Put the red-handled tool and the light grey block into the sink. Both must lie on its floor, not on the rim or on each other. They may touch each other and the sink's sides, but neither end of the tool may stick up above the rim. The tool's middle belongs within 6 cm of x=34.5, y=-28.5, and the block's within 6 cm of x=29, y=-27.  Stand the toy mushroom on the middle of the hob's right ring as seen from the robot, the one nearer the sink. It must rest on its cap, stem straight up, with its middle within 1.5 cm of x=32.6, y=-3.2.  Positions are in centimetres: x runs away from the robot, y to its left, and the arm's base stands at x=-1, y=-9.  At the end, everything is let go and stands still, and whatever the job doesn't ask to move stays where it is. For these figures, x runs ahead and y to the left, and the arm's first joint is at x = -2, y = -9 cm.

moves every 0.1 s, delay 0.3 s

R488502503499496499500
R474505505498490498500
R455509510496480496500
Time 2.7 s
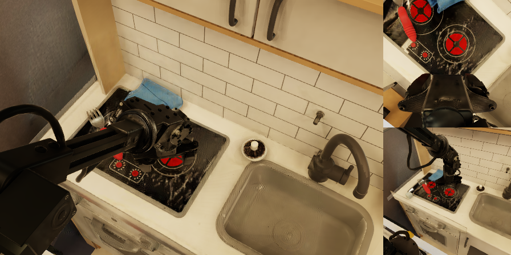C556 R494643332494597522402499478056

R441512512493472495500
R432513513492469495494
R430515513492468494494
R431515514492467494500
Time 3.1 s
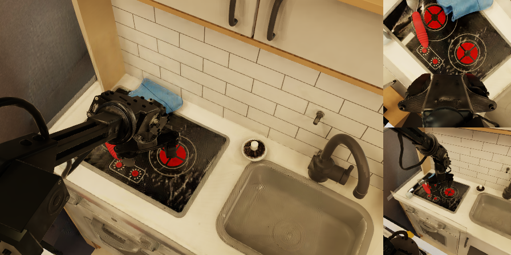C556 R483644336494598519406501467056

R432517512492467494500
R448520508494475495500
R463523503495482496500
R482516499496489497500
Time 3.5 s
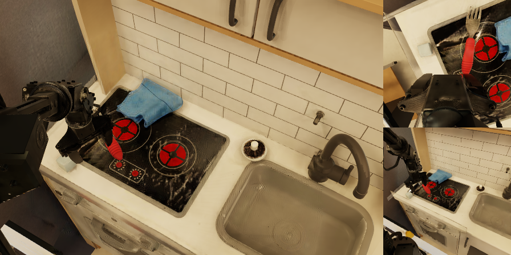C556 R457650342496600507425502434051

R494506498498494499500
R499501498500496499500
R499501498500497499500
R500500498499497499500
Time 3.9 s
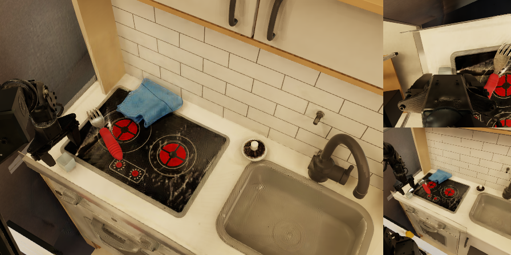C556 R445656344498600502438500422051

R500500498499497499500
hold
R499511496
R500522493
R500524494
R501522495
R501514495498500500460
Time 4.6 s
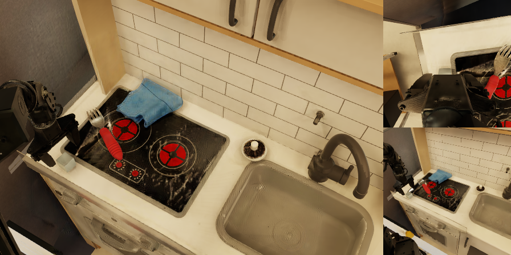C556 R445658345498600503438501421051

R500508494497500500460
R500503497499500500464
R500502498500500500478
R500502499500501500478
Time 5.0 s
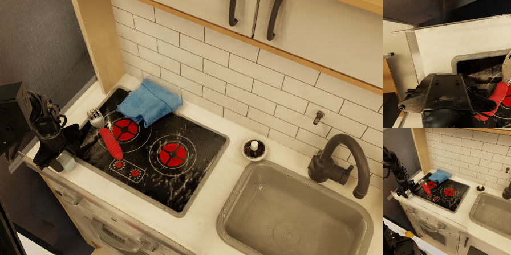C556 R445664344499600503439502421030

R501502499499501500478
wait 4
R500489499
R500477499
R510470496500503500490
R520465496502506501490
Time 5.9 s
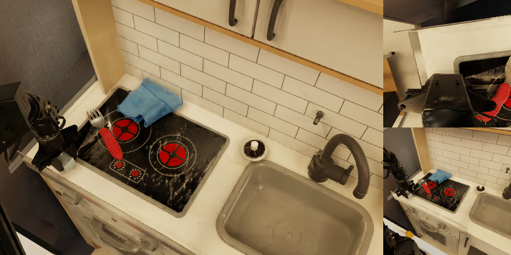C556 R444664344499600502440501420023

R540476489501513500490
R555487484501520500490
R564494481500522500490
R565495482502523500490
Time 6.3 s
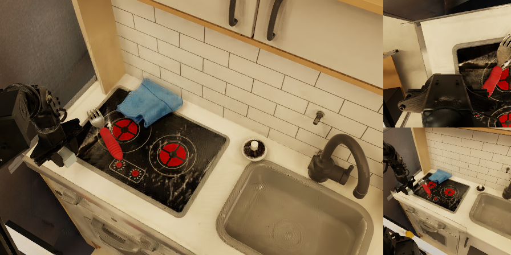C556 R449655341499600501435500424023

R565496482502523499490
R565497481501523499490
R565497481501523499490
R566497479501523499490
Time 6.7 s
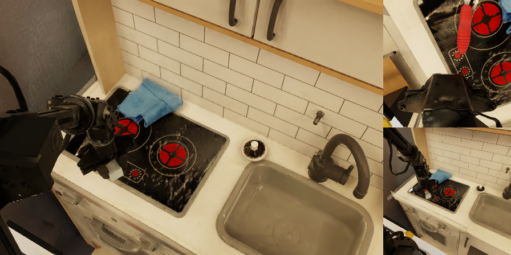C556 R473654333499600500416499446023

R566497479501522499490
R566497478500522500490
R566498479500523500490
R565499477500523499490
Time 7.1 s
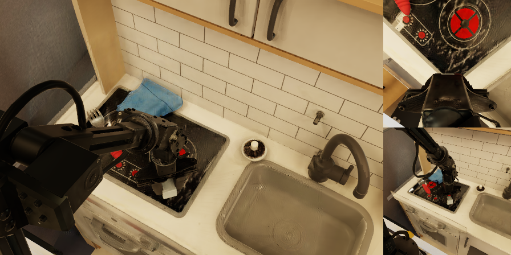C556 R497653325500600501404500474023

R560503479500521499490
R554508480500519500490
R542520483499515500490
R532530486499513500490
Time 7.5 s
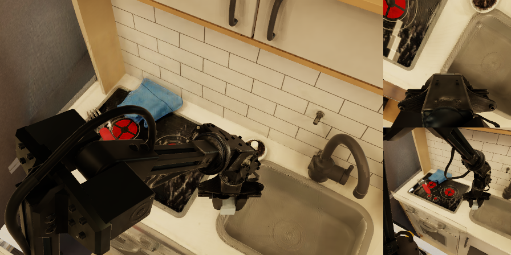C556 R522653318501600502400501503023

R519539492499508500490
R511543496500504500490
R505539498
R503532499
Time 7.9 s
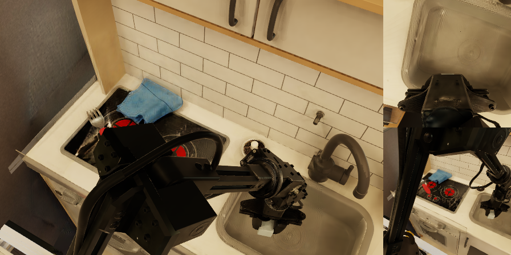C556 R537663312500600501402500522023

R504522500
R504515500
R504505501501500499516
R504501501501500498516
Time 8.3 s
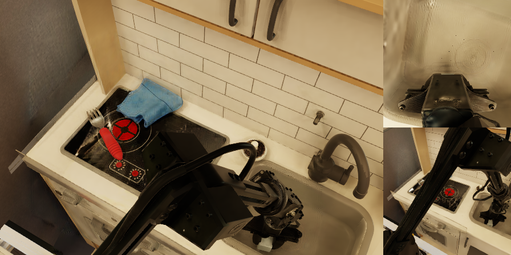C556 R538678311499600500403499524023

R503501500500501499513
R503498501
R503498501
R503498501
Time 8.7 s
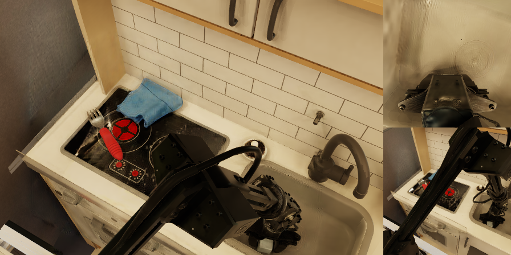C556 R538681311500600501403500524037

R502498501
R503498500
R502499500
hold
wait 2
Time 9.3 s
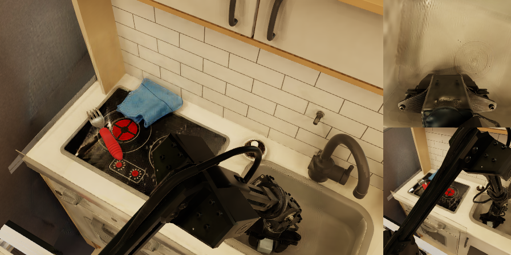C556 R539681311501600501403500524038

R500487501
R500475500
R498457501
R497445502
R488448506500495499500
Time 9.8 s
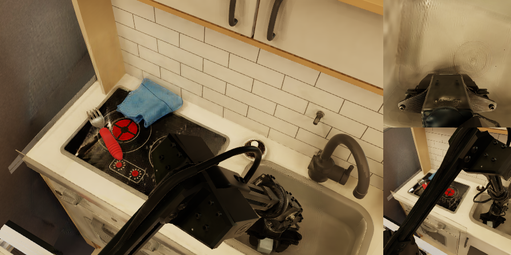C556 R539679311501600501403500524038

R480456511500491499500
R466470519500487501500
R457481526500485500500
R445492530499484501505
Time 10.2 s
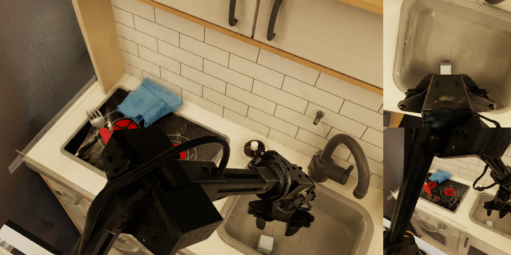C556 R538659312502600502403501523038

R439497534499482501505
R437499536500481501500
R438500536500481500500
R437500535500481500500
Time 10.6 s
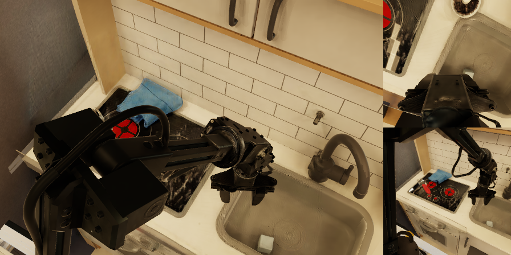C556 R521652322501600501400501503041

R436501535500480501500
R436501534500481501500
R436501534500482501500
R437503533500482501500
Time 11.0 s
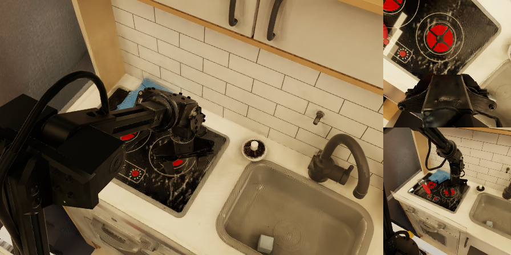C556 R498652336501600501402501478042

R438506531499483501500
R451512523499488501500
R464518515499492501500
R481513506498496501500
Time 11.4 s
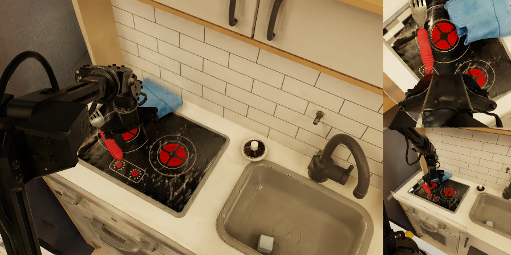C556 R476652350501600503410502456042

R491506501
R496501500
R497501500
R497501500
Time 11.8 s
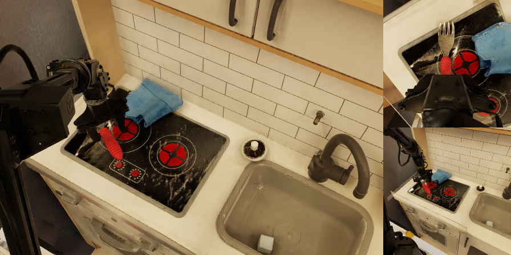C556 R464656356501600501416501446042

R497501499
R497501500
R498501500
hold
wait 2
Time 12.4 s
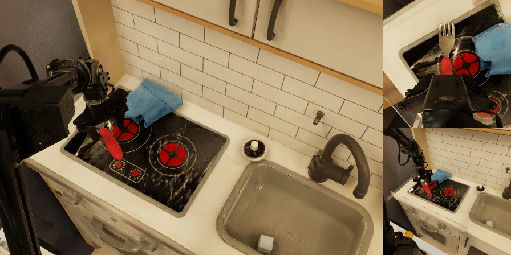C556 R464656356500600501415501447042

R502510497
R503521493
R503524494
R502523495
R502513497499501500460
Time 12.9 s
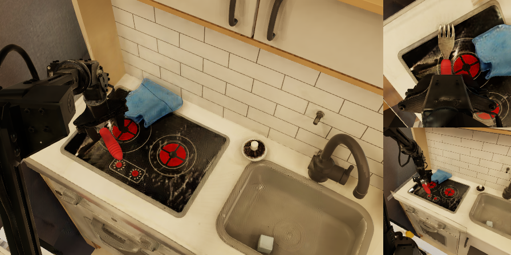C556 R464658356500600503415501447042

R501505497499501500460
R501501498500500500473
R501501498500499500480
R502500499501500500480
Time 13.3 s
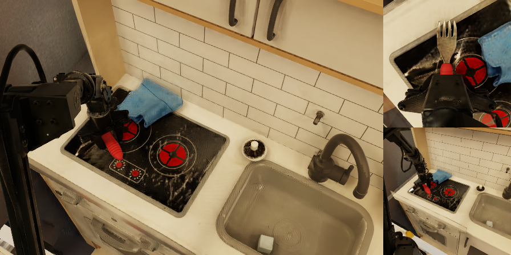C556 R464665356500600502415501447025

R502500499500501500480
hold
hold
hold
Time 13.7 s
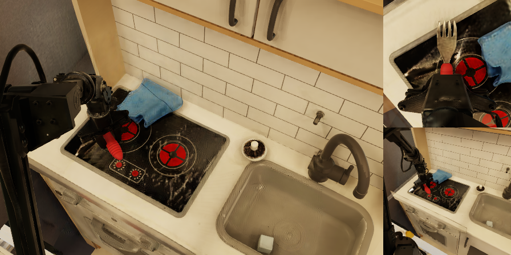C556 R464665356500600502415501447021

hold
R500489499
R500476499
R510469495
R519464494
R539476485
R554489478
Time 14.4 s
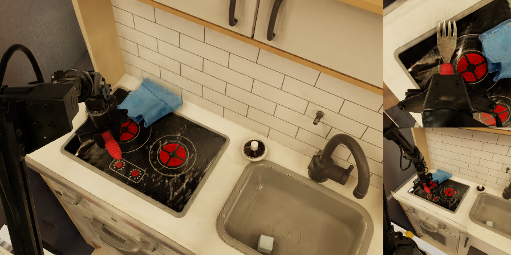C556 R464661354500600501415500447021

R562496474
R564497474502503499490
R563497474502502499490
R563497473501503499490
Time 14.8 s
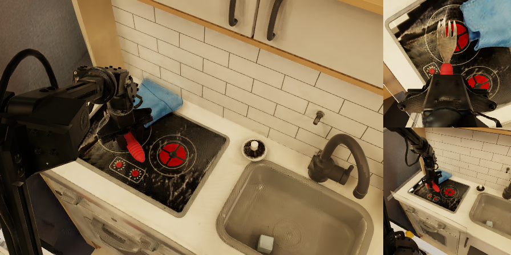C556 R479654347499600500416499446021

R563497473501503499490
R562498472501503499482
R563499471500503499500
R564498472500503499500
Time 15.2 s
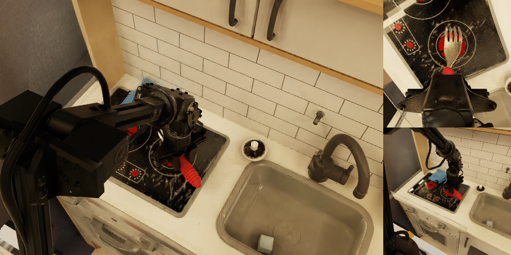C556 R502653336499600501416499446010

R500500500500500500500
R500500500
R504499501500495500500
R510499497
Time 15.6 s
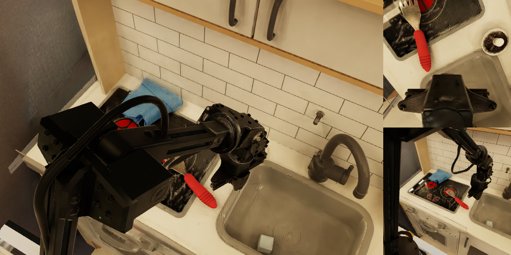C556 R523653327500600502414501448000

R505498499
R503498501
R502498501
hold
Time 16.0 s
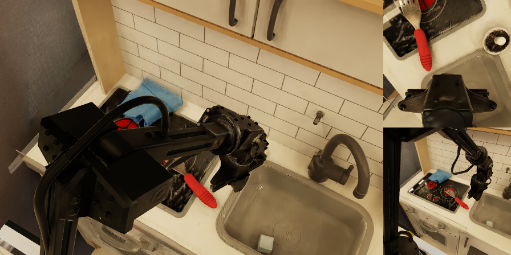C556 R523653327499600502415501447000

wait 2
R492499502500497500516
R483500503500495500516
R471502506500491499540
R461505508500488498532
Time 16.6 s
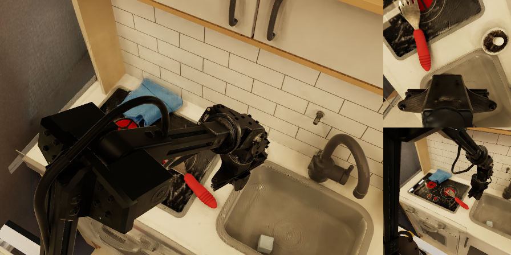C556 R523653327500600502416501446002

R467509508500489498518
R476513505500490499500
R488509502500495499500
R496504499
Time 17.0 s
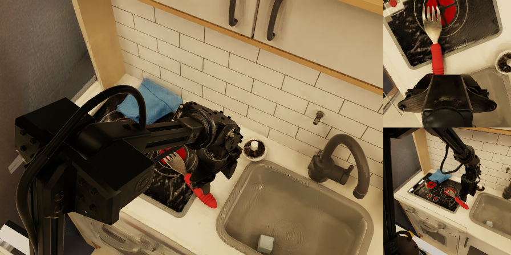C556 R512654330500600502423501436044

R498502499
R499502499
R499502498
R499502499
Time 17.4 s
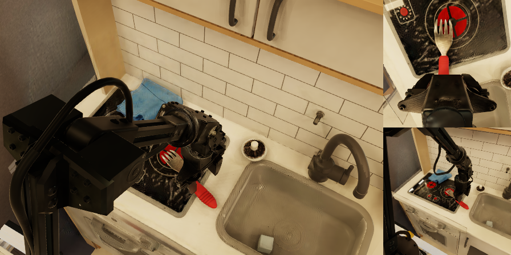C556 R508656331501600503427502432046

R499502499
hold
hold
hold
hold
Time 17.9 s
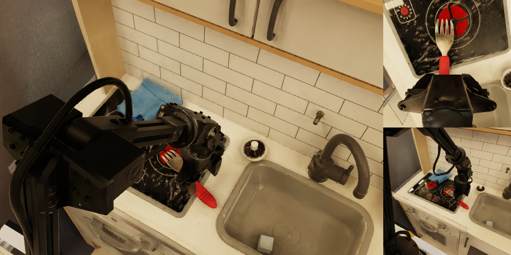C556 R508656331501600503427503432046

R497511501
R495521501
R494524499
R497520499
R499511499499500501460
R499504500499500501460
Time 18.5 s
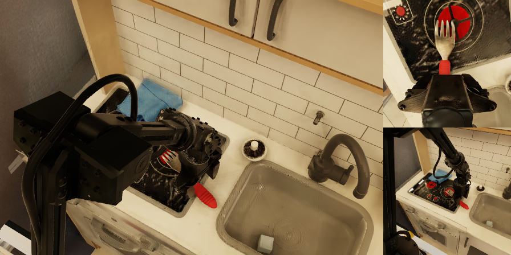C556 R507661331502600503427504431046

R500502500500500500469
R500502501500500500480
R500502501500500501480
R500502500500501500480
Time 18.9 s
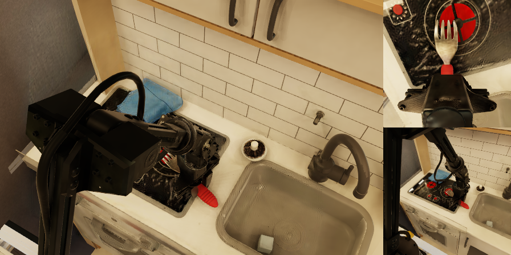C556 R507665331502600503427503431021

R499502500
hold
hold
hold
R499488500
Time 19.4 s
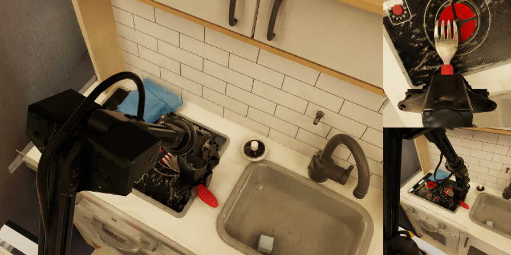C556 R507665331502600503427503432021

R500475500
R511465497
R523460495
R544472487
R562483482
R569491476501503499490
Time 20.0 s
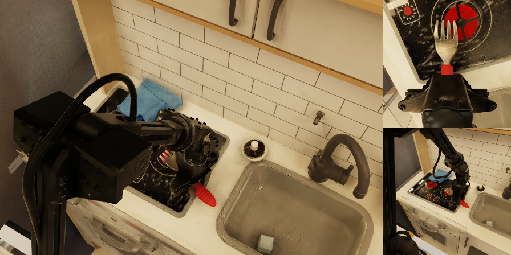C556 R507659329499600499427499431021

R568495473500503500490
R563499475500503500490
R558503477500503500490
R545515481
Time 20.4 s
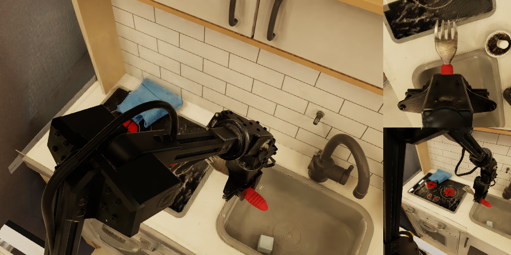C556 R529654324501600502429502430021

R536525484
R521536489
R513542493
R506538496
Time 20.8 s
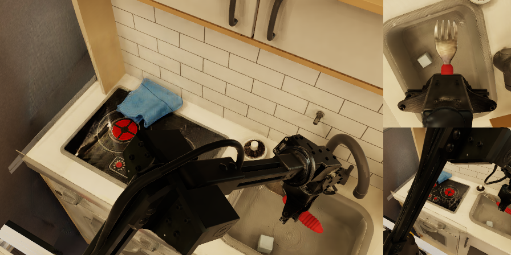C556 R550659317500600502427502431021

R504531497
R504519498
R505511499
R506500499501500498515
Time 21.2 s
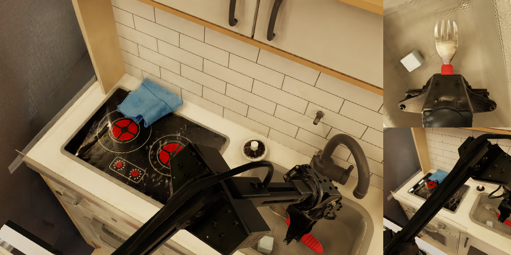C556 R553677315499600501427500432021

R506499499501500498515
R505499499501500499512
R502498497
R501498497
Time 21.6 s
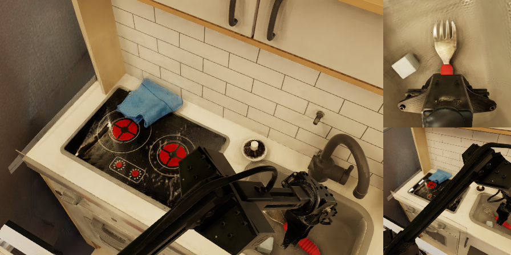C556 R554682315501600502427502432028

R500498497
R501499497
R501498498
R501499498
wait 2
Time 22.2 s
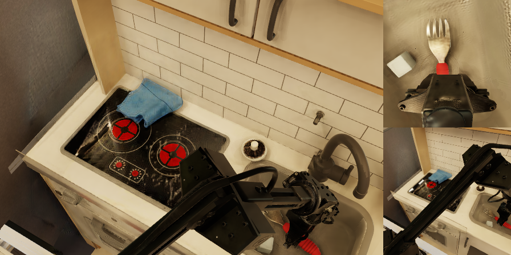C556 R555682315502600502427503431034

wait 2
R500487501
R500475501
R502455502
R502440503
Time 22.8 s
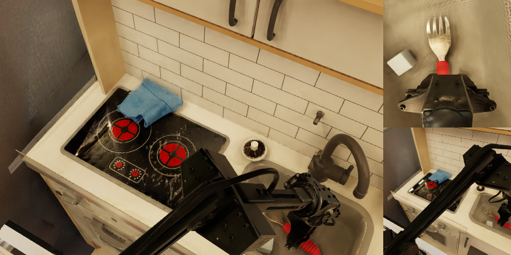C556 R555682315501600502427502432034

R498440510502507497500
R495445516503513497500
R486458527503514498500
R480468539504514498500
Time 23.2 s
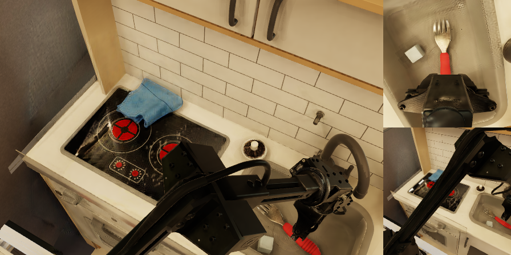C556 R555666314500600502426502433034

R472481553505515498505
R468489560505517498505
R465495563506516498500
R466499563506516498500
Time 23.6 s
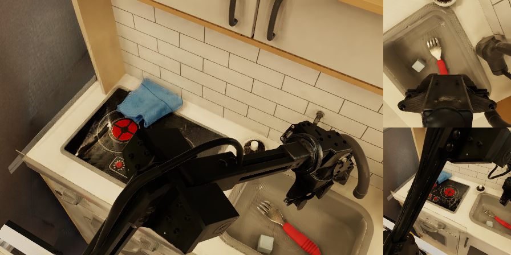C556 R550652323503600505412505453035

R474506550505511498500
R480513537504506499500
R489508520502503499500
R496500509
